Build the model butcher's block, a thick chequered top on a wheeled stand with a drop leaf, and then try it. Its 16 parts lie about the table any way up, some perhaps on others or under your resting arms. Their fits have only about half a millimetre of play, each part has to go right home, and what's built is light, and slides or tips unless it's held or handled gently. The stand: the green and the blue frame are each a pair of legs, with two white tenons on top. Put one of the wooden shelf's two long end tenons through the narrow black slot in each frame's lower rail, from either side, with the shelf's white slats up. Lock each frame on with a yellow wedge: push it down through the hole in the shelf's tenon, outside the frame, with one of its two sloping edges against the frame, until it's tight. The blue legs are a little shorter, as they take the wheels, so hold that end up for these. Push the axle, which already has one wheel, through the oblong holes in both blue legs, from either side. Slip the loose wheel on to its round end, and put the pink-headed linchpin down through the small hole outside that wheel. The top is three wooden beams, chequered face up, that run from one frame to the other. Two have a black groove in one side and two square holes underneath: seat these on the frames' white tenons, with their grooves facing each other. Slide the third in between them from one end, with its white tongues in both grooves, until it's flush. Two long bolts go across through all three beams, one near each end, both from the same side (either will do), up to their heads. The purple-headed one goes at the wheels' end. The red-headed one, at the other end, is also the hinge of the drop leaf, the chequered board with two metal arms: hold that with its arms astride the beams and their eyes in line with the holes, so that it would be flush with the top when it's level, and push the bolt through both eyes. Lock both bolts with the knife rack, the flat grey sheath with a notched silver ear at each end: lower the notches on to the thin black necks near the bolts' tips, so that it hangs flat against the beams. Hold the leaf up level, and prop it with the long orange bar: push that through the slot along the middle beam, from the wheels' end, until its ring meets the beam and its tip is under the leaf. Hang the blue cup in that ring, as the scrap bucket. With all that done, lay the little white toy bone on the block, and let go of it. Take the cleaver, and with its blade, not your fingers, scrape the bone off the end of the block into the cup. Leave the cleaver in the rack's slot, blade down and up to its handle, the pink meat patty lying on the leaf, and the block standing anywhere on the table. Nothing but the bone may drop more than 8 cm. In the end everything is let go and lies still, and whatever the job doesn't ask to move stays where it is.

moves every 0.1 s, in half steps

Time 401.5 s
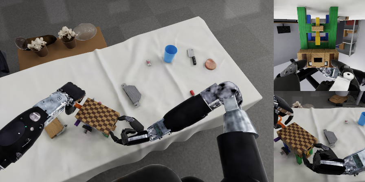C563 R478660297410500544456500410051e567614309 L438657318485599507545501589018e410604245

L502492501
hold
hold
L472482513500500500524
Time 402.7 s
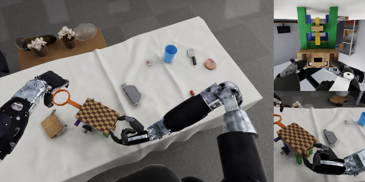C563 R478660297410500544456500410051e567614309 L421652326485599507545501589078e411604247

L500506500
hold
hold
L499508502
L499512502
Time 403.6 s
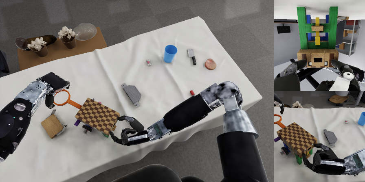C563 R478660297410500544456500410051e567614309 L421655326484599507545501589079e411606248

L498512499
L498510501
L498510501
L500508500
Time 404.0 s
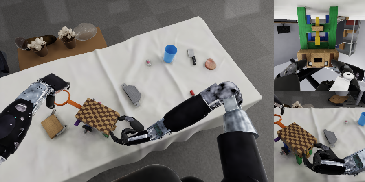C563 R478660297410500544456500410051e567614309 L421657326484599507545501590079e412607248

L500508500
L500510500
L498512499
L498510501
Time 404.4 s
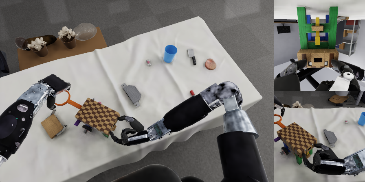C563 R478660297410500544456500410051e567614309 L421658326484599507545501589079e412607248

L498508501
L500506500500500500496
hold
L500502500499500502493
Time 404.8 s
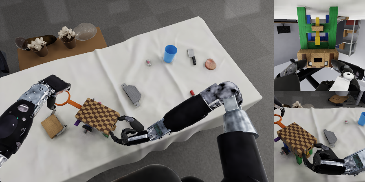C563 R478660297410500544456500410051e567614309 L421659327485599507545501590079e412608248

L500500500499500502493
L502500501500500500460
L500500500500500500460
L500500500500500500460
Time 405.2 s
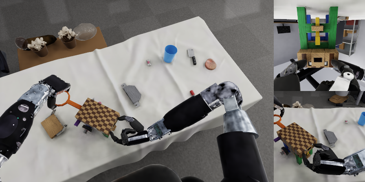C563 R478660297410500544456500410051e567614309 L421659327484598507545501590069e412608248

L500500500500500500460
L500500500500500500460
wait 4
L509500496
L519500491
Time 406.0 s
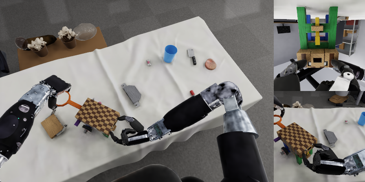C563 R478660297410500544456500410052e567614309 L422660326484598507544501590069e412608248

L521500489
L523500490
L524500488
L526500488
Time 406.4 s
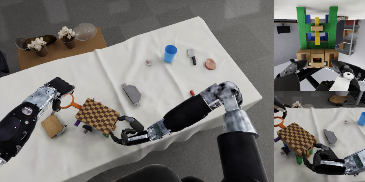C563 R478660297410500544456499410052e567614309 L426660324483598507544501590069e411607247

L526500488
L526500488
L526500488
L524500488
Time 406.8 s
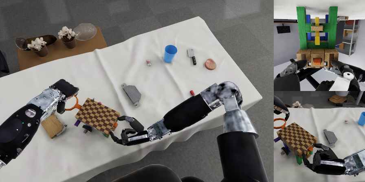C563 R478660297410500544456499410052e567614309 L430660322483598507544501590069e410606246

L517500492
L507500496
hold
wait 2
L507500496
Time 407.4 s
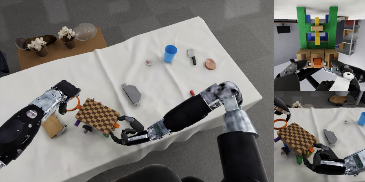C563 R478660297410500544456500410052e567614309 L432660321484598507544501590069e410606246

L510500494
L512500495
L509500496
L509500496
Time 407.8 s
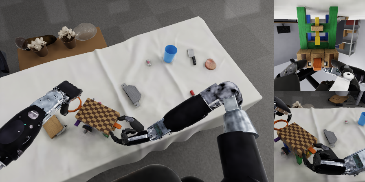C563 R478660297410500544456500410052e567614309 L434659320484598507544501590069e410606246

L509500496
L507500496
L507500496
L507500496
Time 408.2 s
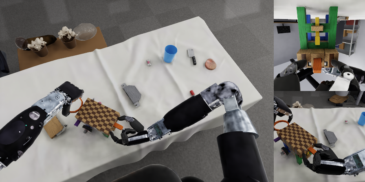C563 R478660297410500544456500410052e567614309 L435659320484598507544501590069e410605246

L507500496
L509502496
L509502496
L510500494
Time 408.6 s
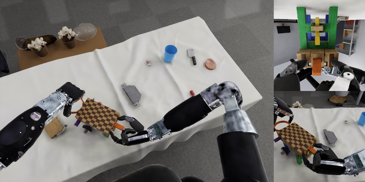C563 R478660297410500544456500410052e567614309 L437659319484598507544501590069e410605246

L510502494
L505502497
L504502499
L504502499
L504502499
L504502499
L504502499
L504502499
L504502499
L504502499
L504502499
L504502499
L504502499
L504502499
L502502499
L500502500
hold
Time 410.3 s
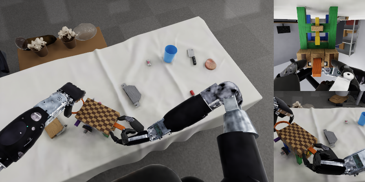C563 R478660297410500544456500410052e567614309 L437659319484598507544501590069e410605246

hold
hold
hold
L502502501500500500516
L502500501500500500516
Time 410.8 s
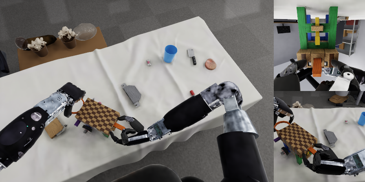C563 R478660297410500544456500410052e567614309 L437659319484598507544501590069e410605246

L502500501500500500512
hold
hold
hold
L498490499
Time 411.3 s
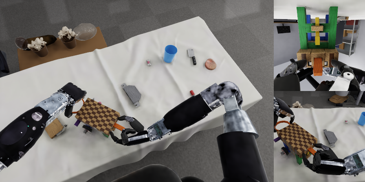C563 R478660297410500544456500410052e567614309 L438660318484598507545501590071e410605246

L500480500
L500458500
L502442499
L502460501
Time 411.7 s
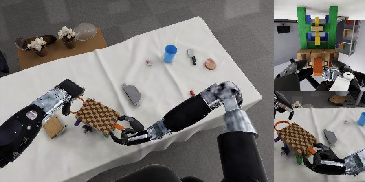C563 R478660297410500544456500410052e568614309 L438652318484598507544501590071e410602245

L502486501
L500498500
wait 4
R515476498
R528452497
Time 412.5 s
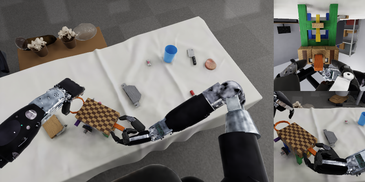C563 R480659297410500544456499410052e569613308 L438651318484598507544501590071e410601245

R565472519497508497500
R598504543493516494500
R612526553490522489496
R612528554489524487500
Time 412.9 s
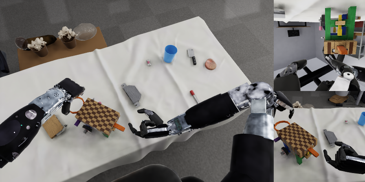C563 R499657305416507554445497416052e586605302 L438651318484598507544501590071e410601245

R612530554485526486495
R610530554485528486500
R610528554487528486495
R612528554485530486500
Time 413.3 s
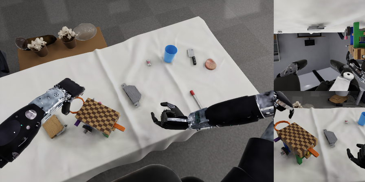C563 R522663317430522568430494429047e598599293 L438651318484598507544501590072e410601245

R612530554486530484494
R612530554486530484495
R612528554485528486495
R610528552487528486500
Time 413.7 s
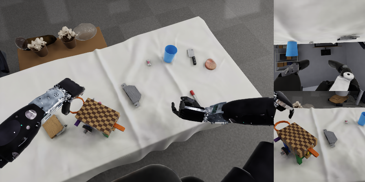C563 R545669328449536578416495446039e604596287 L438651318484598507544501590072e410601245

R610530552487526486495
R606530551489522487500
R586528543490520489500
R563530535492516492500
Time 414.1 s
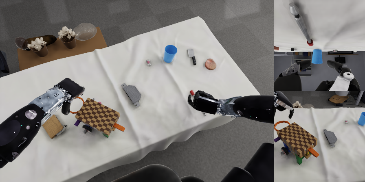C563 R564675339465546582408499461034e605596285 L438651318484598507544501590072e410601245

R530532527495506495500
R506534518
R496520507
R498508499
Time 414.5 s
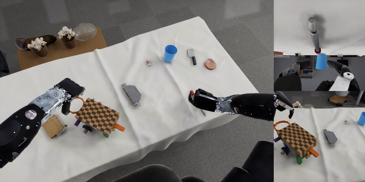C563 R566680342467548581407500463034e603599288 L438651318484598507544501590072e410601245

hold
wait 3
R499512504
R497520510
R496520509
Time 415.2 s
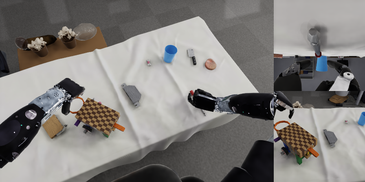C563 R566682344467548581407500463034e602601290 L438651318484598507544501590072e410601245

R496516507
R498510506
R499508504
R497508505
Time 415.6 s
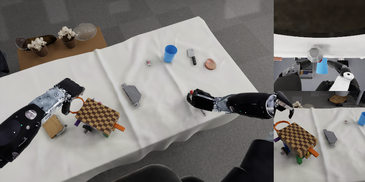C563 R566685345467548581407500463034e601603291 L438651318484598507544501590072e410601245

R497510505
R497508505
R497504503500500500491
R497502503500500500491
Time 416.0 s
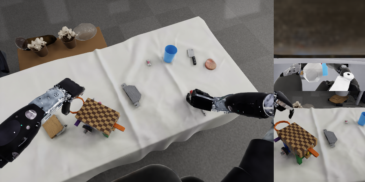C563 R565686345467548581407500462026e600604292 L438651318484598507544501590072e410601245

R499500504500500500491
R499500504500500500494
R499500504502500501483
R498500501500500500485
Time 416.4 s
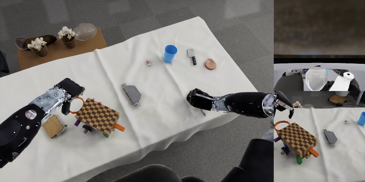C563 R565686346467548581407500463013e600605292 L438651318484598507544501590072e410601245

R498500499500500500492
R500500500500500500492
R500500500500500500492
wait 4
R500484500
R501470498
R502452494
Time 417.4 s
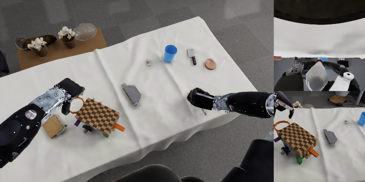C563 R565682345467549581407500463013e601602291 L438651318484598507544501590072e410601245

R505442489
R503460495
R502486501
hold
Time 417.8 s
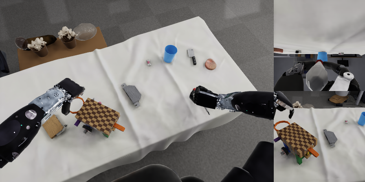C563 R566676344467548581407500463013e604597286 L438651318484598507544501590072e410601245

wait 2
R491456485500498500492
R483414471500494500492
R479390470503492503492
R480384468503492503492
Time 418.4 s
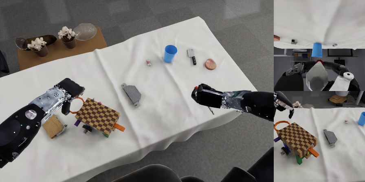C563 R563663339464549579409500459013e608590278 L438651318484598507544501590072e410601245

R470386463504492501492
R461392459504490501492
R440408453501488502492
R425424449501490502492
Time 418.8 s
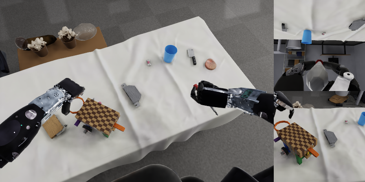C563 R552639329458549576412500452013e613585264 L438651318484598507544501590072e410601245

R409444445502488501492
R401456443502486501492
R395468443501484502492
R393478445501484502492
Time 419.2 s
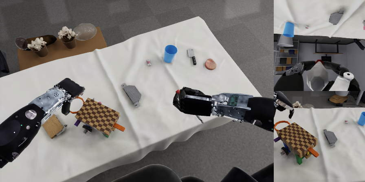C563 R532631317452548573417500445013e611586268 L438651318484598507544501590072e410601245

R389486444500482500492
R389492444498482499492
R387498443499482502492
R387500443499482502492
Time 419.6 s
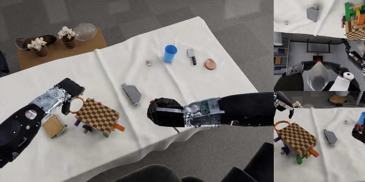C563 R512630308445547569422501437013e602588285 L438651318484598507544501590072e410601245

R387506443498482499492
R386508447500482500492e379498582
R386514447500482500492e369496567
R389520450500482500492
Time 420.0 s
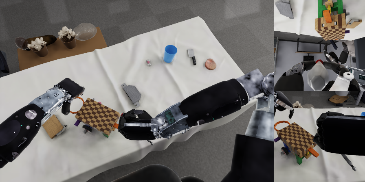C563 R485632296436547561431500428013e575589303 L438651318484598507544501590072e410601245

R391530450498484499492
R391536452501484498492
R393546457501484498492
R398556463500486500492
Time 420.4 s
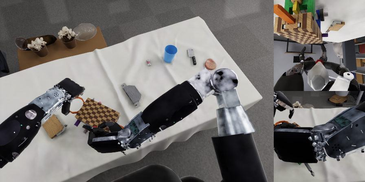C563 R463640287430547554439500421013e549595307 L438651318484598507544501590072e410601245

R407570469500486500492e389532489
R414582473499488498492e397536481
R424592484501488498492
R431602488500488500492
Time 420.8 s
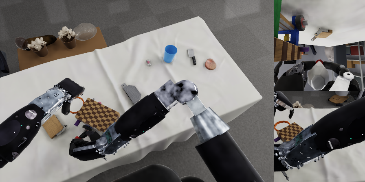C563 R445657283425547547447500415013e530604304 L438651318484598507544501590072e410601245

R438606492501492498492
R440604490501492498492
R455588492500492500492
R466572495498494499492e461540469
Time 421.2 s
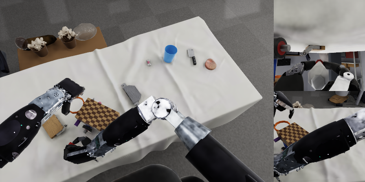C563 R434676282423547542452500412013e519618298 L438651318484598507544501590072e410601245

R480554497e471526476
R492540498
R498524499
R500508500
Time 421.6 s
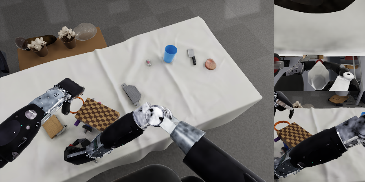C563 R432683282423547542452500412013e515622295 L438651318484598507544501590072e410601245

hold
hold
R499506502
R499510502
R500512500
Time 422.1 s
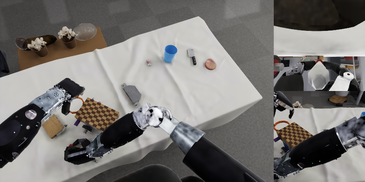C563 R432684282423547542452500412013e515622295 L438651318484598507544501590072e410601245

R500512500
R501512502502498501492
R501510502
R499506502
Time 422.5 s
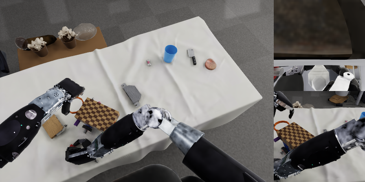C563 R432686282422547542453500412013e515624294 L438651318484598507544501590072e410601245

hold
hold
hold
R502502501500500500521
R502502501500500500521
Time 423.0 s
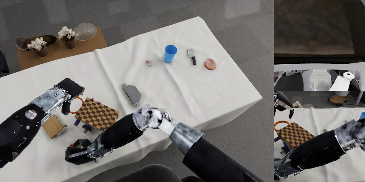C563 R432686282422547542453500412013e515624294 L438651318484598507544501590072e410601245

R500502500501500498511
hold
hold
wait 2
R505492497
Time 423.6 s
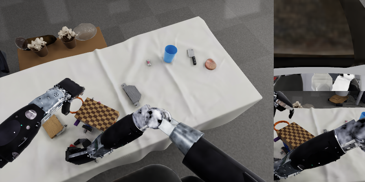C563 R432686282422547542453501412022e515624294 L438651318484598507544501590072e410601245

R509484496
R521462489
R531442483
R517462490
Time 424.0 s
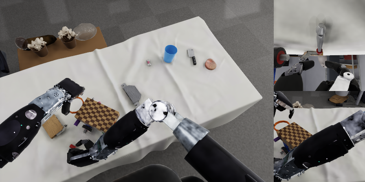C563 R436678279422547542453501412022e517618297 L438651318484598507544501590072e410601244

R502488499
hold
hold
L463488482500506500500
L427476464500514500500
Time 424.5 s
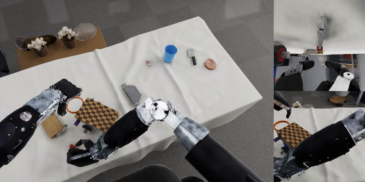C563 R437678279422547542453501412022e518617298 L433649316484599507548501588072e407601241

L400484455500518500500
L397500452500520500500
L407540455498520499500
L421570461499524498500
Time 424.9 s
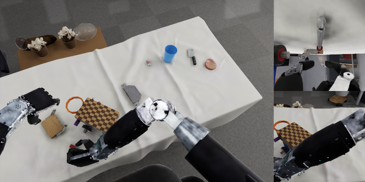C563 R437678279422547542453501412022e518617298 L414652307486598511563500578072e401601230

L448596472497522497500
L467608483496520499500
L486594490496518499500
L490576491496512499500
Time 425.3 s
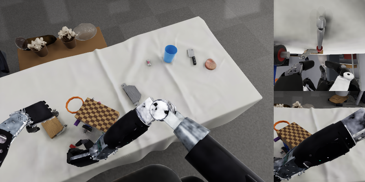C563 R437678279422547542453501412022e518617298 L407671304489599512573500568072e399608230

L495554497498506499500e502536509
L499544498e502532507
L502524499
L504510501
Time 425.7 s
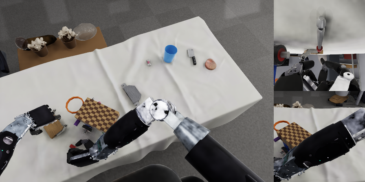C563 R437678279422547542453501412022e518617298 L406678303489599511574501567072e400613231

hold
hold
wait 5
L500506500
L500510500
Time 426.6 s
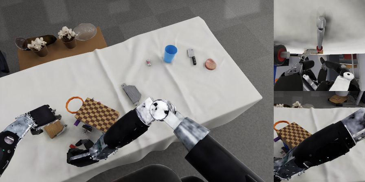C563 R437678279422547542453501412022e518617298 L406678304489599511574501567073e400613232

L498512499
L498510499
L500510500
L500510500
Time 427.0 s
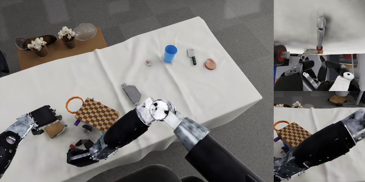C563 R437678279422547542453501412022e518617298 L406680304489599511574500567073e400614232

L499512498
L499512498
L500510500
L500508500
